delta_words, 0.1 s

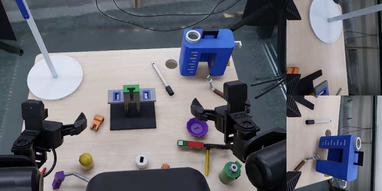R 213 763 479, -15 56 81, 98 -2 19, 108. L -243 796 442, 11 60 79, 99 -2 -13, 108. Camera 906, 0 84 54, 100 0 0

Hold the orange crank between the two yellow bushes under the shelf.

R left 6 down 4 away 3 tipaway 1 ccw 4 tipleft 1 close 39 L right 2 near 1 tipaway 1 cw 3 tipleft 3 close 40
